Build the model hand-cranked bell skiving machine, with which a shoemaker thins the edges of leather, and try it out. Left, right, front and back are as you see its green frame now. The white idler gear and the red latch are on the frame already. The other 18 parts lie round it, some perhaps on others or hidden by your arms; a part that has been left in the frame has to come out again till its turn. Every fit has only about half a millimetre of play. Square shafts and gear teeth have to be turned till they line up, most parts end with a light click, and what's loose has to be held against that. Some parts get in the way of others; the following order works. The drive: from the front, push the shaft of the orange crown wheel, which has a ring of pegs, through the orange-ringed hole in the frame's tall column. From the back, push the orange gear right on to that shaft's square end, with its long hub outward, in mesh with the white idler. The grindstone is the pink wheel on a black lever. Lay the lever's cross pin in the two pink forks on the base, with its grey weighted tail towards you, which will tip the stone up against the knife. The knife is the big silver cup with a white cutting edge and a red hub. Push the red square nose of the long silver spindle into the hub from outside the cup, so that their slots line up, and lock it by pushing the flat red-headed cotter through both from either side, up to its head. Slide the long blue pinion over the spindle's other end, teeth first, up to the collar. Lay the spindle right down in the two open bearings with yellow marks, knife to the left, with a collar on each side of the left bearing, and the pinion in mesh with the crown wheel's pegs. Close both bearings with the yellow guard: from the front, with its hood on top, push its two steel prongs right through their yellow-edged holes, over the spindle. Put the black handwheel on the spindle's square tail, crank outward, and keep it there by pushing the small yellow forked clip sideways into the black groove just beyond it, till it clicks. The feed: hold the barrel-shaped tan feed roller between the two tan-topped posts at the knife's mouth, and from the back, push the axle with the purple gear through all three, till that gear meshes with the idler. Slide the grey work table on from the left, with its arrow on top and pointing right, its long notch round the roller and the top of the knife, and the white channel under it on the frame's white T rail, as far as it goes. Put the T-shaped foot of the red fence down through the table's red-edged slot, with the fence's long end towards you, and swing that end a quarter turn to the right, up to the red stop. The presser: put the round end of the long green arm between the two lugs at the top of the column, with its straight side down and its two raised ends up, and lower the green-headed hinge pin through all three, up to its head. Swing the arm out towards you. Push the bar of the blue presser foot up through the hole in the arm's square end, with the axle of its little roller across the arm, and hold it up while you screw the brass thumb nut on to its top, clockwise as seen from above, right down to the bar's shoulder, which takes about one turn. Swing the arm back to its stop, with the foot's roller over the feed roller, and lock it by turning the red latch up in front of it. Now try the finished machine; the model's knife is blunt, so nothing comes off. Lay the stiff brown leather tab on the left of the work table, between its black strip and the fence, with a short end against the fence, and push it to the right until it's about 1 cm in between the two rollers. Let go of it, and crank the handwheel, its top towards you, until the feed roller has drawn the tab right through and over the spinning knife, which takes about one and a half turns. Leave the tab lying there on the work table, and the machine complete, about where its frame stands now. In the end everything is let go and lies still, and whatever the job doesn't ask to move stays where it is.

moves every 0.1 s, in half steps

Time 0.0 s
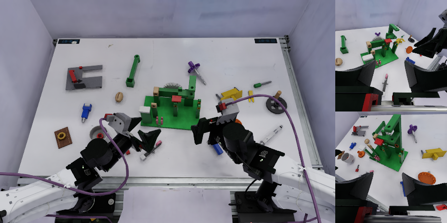C561 R525696349459534585591524535084 L482688346564501577575479438084

R505492491501500498500 L495498509502498505500
R512482484500498496500 L490494517502498513500
R532460484504500489500 L481486533503496523500
R551434487507500483500 L474472547507496529500
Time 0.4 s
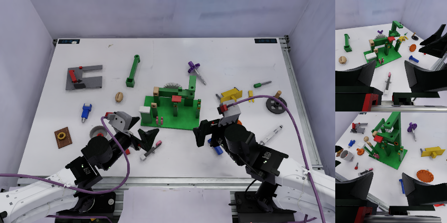C561 R527696346459536584591522536084 L479689349561506579579483441084

R550428496508500482500 L478462543508498527500
R556422502509500475500 L475464536507502529500
R565434507507498467500 L473470531503504531500
R570436505505496462500 L465468533504504534500
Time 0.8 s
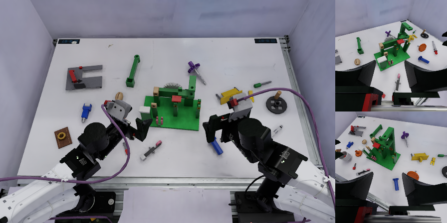C561 R535684347463535586593512536084 L474685356556512582583495444084

R573430500508494461500 L459464532503504536500
R573432493506490460500 L454466529500506537500
R571432487507488463500 L451468525498506536500
R573432481507488463500 L444468519496508537500
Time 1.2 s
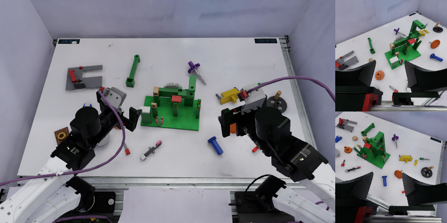C561 R547674347468538587593496536084 L465681363551521584584508447084

R570434473505488462500 L439468511496510537500
R566436468504486463500 L434468507494510536500
R564440460504486463500 L431472496491512536500
R562442455504486463500 L430470486490512534500
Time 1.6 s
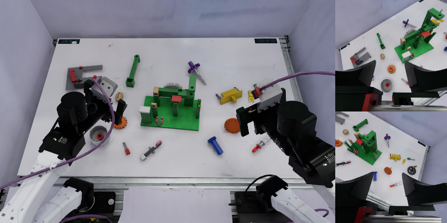C561 R558664344473540587591480537084 L452678366544533583583520448084

R556446449505484466500 L431472480490514531500
R543454453504486472500 L431474468487514527500
R532466459504488477500 L433476460486516524500
R521474463502488480500 L439476454486516522500
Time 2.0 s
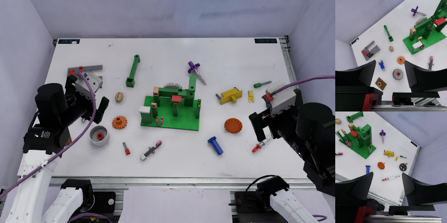C561 R565659338475543587586469540084 L438674364537543582581528449084

R512478475502490488500 L453478449488518516500
R509478484504494493500 L469478448490520510500
R503482490505496496500 L483480452492520507500
R499482493505496498500 L491480458494518503500
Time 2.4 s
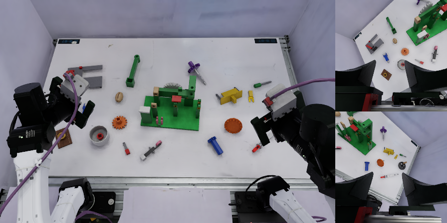C561 R566659336475545586584466543084 L429671358535550579579530446084

R498478495507496499500 L499478465499516502500
R501476498509498500500 L502482471500514500500
R501478498509498500500 L505480475500514500500
R498484499506498501500 L507474479501512498500
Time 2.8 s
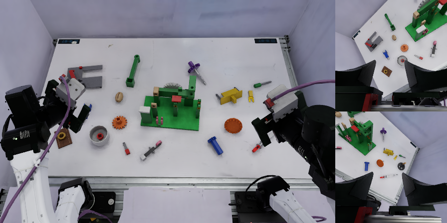C561 R566657335474543586583464543084 L426671354536553577577530444084

R497490501 L506470481504512497500
R499494502 L506474481504510497500
L506476481504510497500
L511478485504510497500
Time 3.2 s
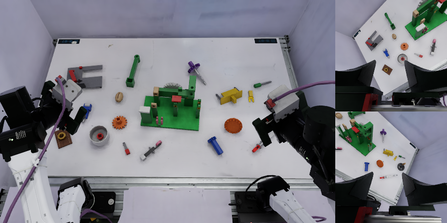C561 R566656335474543587583464543084 L425670352536553577576530443084

L512478491505510496500
L513480493505510496500
L514480496505508496500
L514480496505508496500
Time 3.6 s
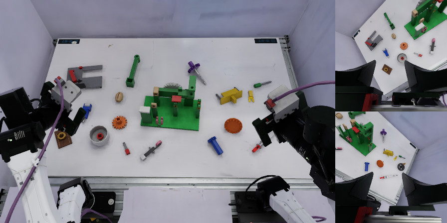C561 R566656335473543586583464543084 L425669352537553576576530442084

L514478496505508496500
L513482498504506497500
L508490498
L504498500
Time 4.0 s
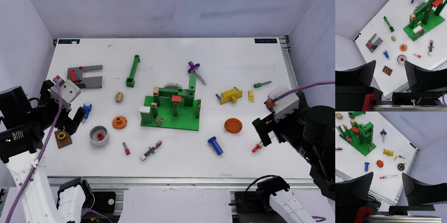C561 R566656335473542587583464543084 L426667351539551576575531441084

hold
hold
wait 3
R498508508495498497500
R495514513490496494500
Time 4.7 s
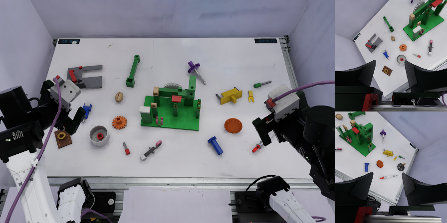C561 R566656335474542587583464543084 L426667351540551576575530441084

R492530527480490487500
R486542538470482481500
R484556541462476478495
R483566539456472480495
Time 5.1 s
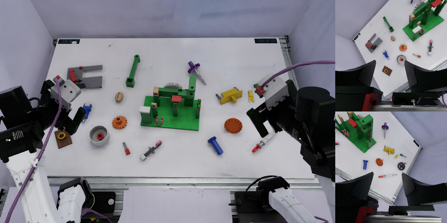C561 R565661343473555579578464551082 L427667351540551576575530441084

R483572530455468482490
R485572523455466486493
R485572519455464491489
R486572517455464495493
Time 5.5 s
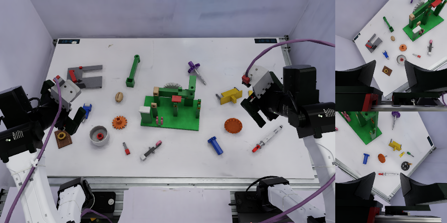C561 R564671352469572562568472567070 L427667351540551576575530441084

R488576514453464499489
R488580509452464503493
R488576505453464510488
R489576503453464515492
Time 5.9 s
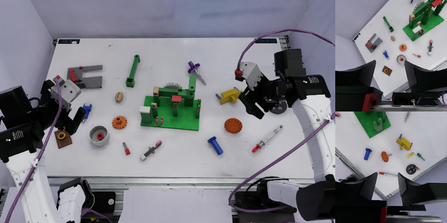C561 R564683359462584540559488580057 L426667351540551576575530441084

R489578499453466522488
R487576495453468526493
R487574490455470532491
R485570489456472537500
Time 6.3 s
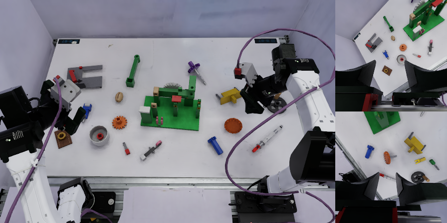C561 R565696364451586518549510587046 L426667351539552576575530441084

R486568488459476541500
R485560482462480543500
R481540476470486538500
R478524474473490535500
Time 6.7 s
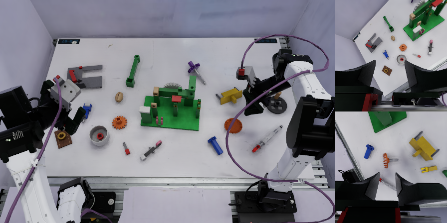C561 R567709368439579503540528587044 L426667351539552576575530441084

R478512474477492533500
R480510475478494531500
R482510471476496530500
R482506467476498526500
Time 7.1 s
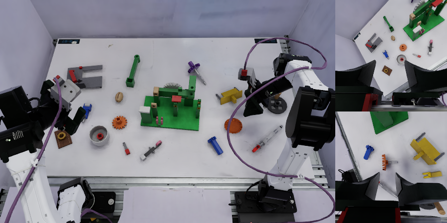C561 R567714369432573499536535587044 L426667351539552576575530441084

R479496468478498522500
R479492468481498521500
R479492468480500523500
R481496469477500524500
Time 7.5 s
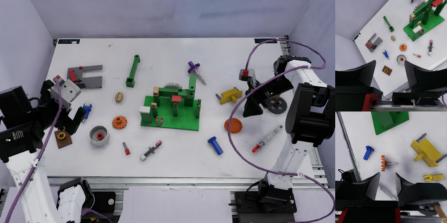C561 R567716369429570497533537587044 L426667351539551576575530441084

R482496467477500521500
R482492467478500520500
R478484465481500517500
R478478465482500515500
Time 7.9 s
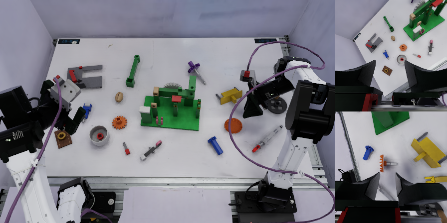C561 R567718370426568496532540586044 L426667351539551576575530441084

R480478466481502513500
R480478466481502513500
R480478466481502513500
R482480467481502513500
